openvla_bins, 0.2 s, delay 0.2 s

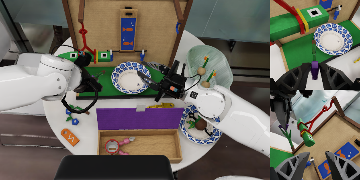R 25 -73 747, -84 -48 26, 41 -87 -26, 25. L -148 -40 787, 20 -11 97, 93 33 -16, 12. Camera 847, 6 -53 -84

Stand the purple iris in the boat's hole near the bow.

121 125 129 137 128 125 84 139 123 119 125 129 132 0
